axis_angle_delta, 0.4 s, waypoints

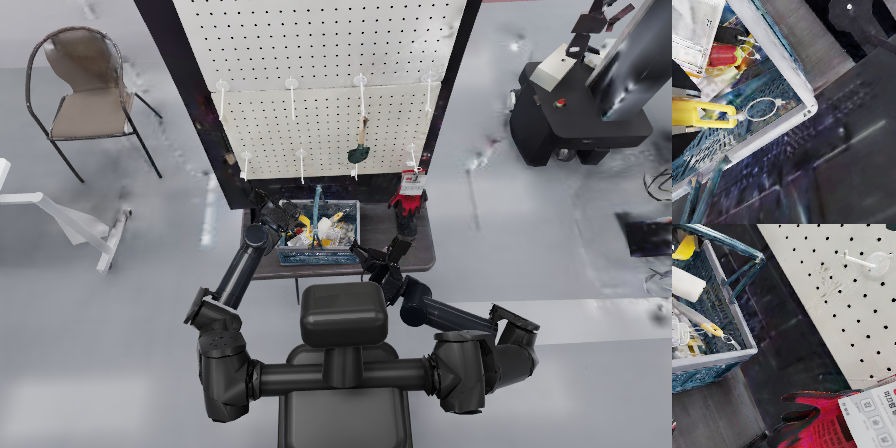R 431 -93 273, 88 18 -45, -8 -86 -50, 107. L 579 140 190, 47 -21 -86, 66 -57 50, 20. Camera -81 -1 1400, 46 1 -89, -2 -100 -2

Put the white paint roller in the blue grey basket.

right position: 0.0 0.0 0.0; rotation: -0.64 0.64 -0.43 0.3; gripper: 10.6
left position: 0.6 -1.8 -6.1; rotation: -0.76 0.64 0.14 14.2; gripper: 0.0
